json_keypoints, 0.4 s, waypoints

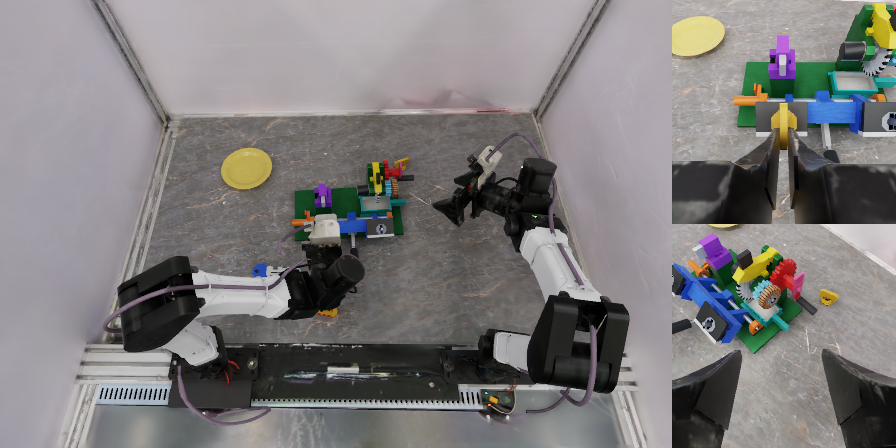R 345 -220 188, 61 73 -30, 77 -64 -1, 81. L 260 58 132, 97 6 -22, 7 -100 1, 7. Camera -160 0 962, 48 4 -88, 2 -100 -3
{"right": {"points": [271.8, -308.4, 223.5, 306.4, -187.9, 188.2, 384.0, -252.8, 187.4]}, "left": {"points": [143.2, 50.6, 158.6, 260.8, 44.7, 131.8, 259.0, 71.3, 131.4]}}

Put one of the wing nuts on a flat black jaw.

{"right": {"points": [271.8, -308.4, 223.4, 306.4, -187.9, 188.2, 383.9, -252.8, 187.4]}, "left": {"points": [143.3, 50.3, 157.0, 260.5, 47.6, 129.4, 259.2, 67.6, 129.3]}}
